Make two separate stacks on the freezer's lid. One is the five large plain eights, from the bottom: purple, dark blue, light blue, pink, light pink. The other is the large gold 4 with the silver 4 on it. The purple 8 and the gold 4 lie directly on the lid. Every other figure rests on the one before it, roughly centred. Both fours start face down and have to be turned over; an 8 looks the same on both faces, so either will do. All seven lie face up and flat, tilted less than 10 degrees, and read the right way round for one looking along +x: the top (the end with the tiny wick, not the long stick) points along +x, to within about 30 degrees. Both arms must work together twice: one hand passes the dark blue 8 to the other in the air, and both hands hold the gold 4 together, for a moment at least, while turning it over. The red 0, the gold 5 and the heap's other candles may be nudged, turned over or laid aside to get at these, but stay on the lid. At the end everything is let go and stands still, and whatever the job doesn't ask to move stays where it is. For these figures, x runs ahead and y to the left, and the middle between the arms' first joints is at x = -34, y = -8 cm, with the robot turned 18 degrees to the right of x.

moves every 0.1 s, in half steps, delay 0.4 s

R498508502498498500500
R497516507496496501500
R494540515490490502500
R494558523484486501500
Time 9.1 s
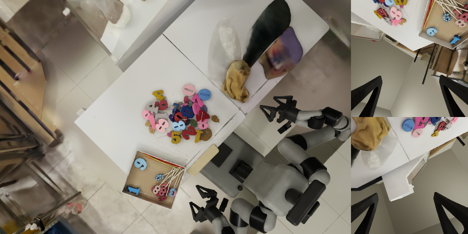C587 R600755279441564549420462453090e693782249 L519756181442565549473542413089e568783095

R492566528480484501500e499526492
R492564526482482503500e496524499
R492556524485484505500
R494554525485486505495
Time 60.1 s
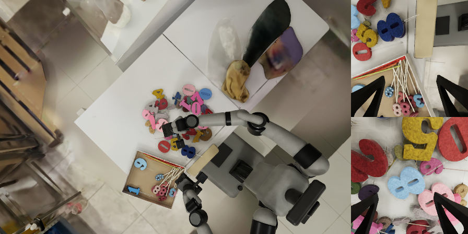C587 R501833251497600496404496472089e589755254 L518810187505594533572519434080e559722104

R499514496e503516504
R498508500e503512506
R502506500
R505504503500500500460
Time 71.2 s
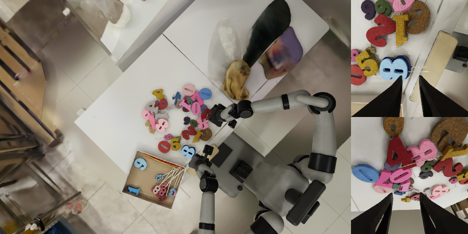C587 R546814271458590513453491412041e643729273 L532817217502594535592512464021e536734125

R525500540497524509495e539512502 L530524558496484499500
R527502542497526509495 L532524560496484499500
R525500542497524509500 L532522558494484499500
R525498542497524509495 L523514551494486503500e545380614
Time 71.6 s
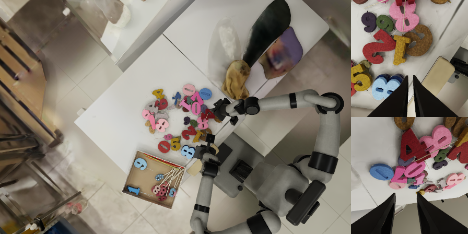C587 R550813280455587519440485422034e650728272 L538821229501594535597508477008e529743139

R524498537495524509495 L501496553498490511500
R524500533495520507500 L494494548500492512500
R515502520497512505500 L493508519496496511500e537450555
R512502514497510505500 L486512502494498511500e531458539
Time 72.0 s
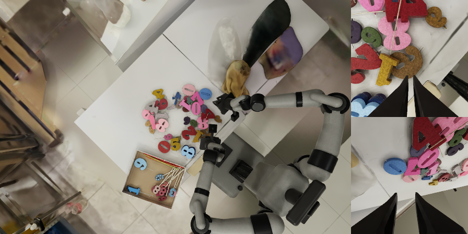C587 R554812289452584526428480433028e656729272 L547827240504594533600499491008e528743156

R511502514497512505500 L479500508496498511500
R512502514499510504500 L480502503496498511500
R512504510498508502500 L479506497496498511500
R510504509496508503500 L477506498496498511500e533460529
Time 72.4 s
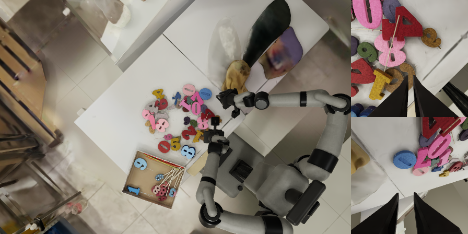C587 R557811295452582531421475443024e660729271 L551827249502594535600499497008e534732168

R507504505498504502500 L473506496496498511500e540450532
R507502507498504502495 L473500496496502513500
R508500509498506502495 L471494499498500512500
R507502507498506502500 L468500493496500511500e534462519
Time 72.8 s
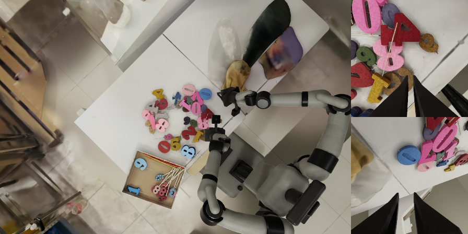C587 R559810298452581534418472449024e661729270 L552827251502594535600498499008e536730171

R505502503e509508503 L468500491496500513500e534464519
R504504497e509508503 L466498493496500515500
R504506497 L477498496497498509500
R506506499 L483500497
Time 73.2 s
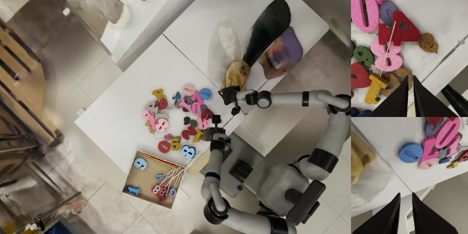C587 R560810300452580535417471452019e662729270 L553827251503594535600497499008e539726174

R506504499 L491500497
R504502499 L497502496
L497502496
hold
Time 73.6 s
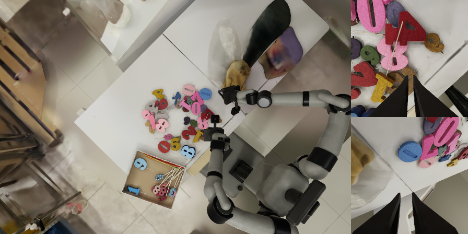C587 R560810300451580535417469454019e663730271 L550827251499594534600502499008e542723176

hold
hold
hold
hold
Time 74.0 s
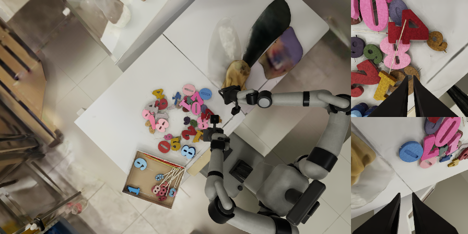C587 R560810301451580535417469454019e663730271 L549827250497594533600503499008e543722176

L500508502500502498500
L501516504
L499530508500504498500
L502546510e510516533
L502544510e514514536
L508534511
L509518517
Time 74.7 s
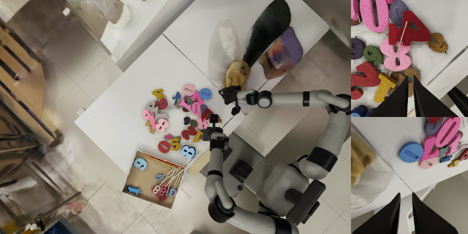C587 R560810300451580535417470454019e663730271 L548828251498594533600502499008e543723178

L507518507
L494508501500502498519
L482502499502502500519e504494501
L473500498500500500529e506492499
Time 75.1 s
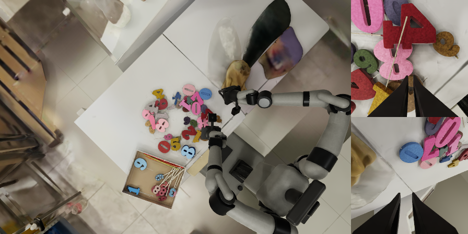C587 R560810300451580535417470454019e663730271 L548836253499595532600502498008e545726183

L471500497500500502521
L476498500500500500531
L477498498500500500522
L480498499500500502511
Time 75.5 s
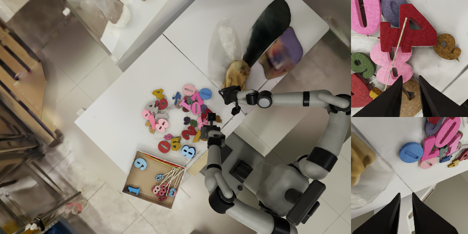C587 R560810300451580535417470454019e663730271 L546838253501594533600500497030e545727184

L489500498
L498504498
L498508498
L496514501
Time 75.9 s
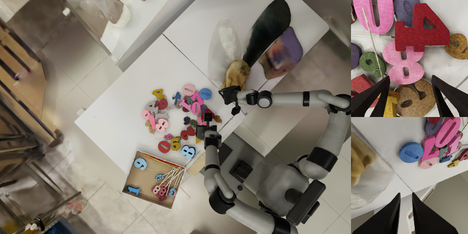C587 R560810300451580535417470454019e663730271 L543838253501594533600500498065e545727184

L501522504
L502522502
L502518502
L498510500
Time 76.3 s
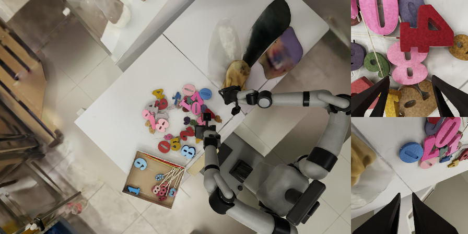C587 R560810300451580535417470454019e663730271 L541838254500594534600500498066e545727184

L498506498
L500504498500502502460
L500504498500502502460
L499504496498500500460
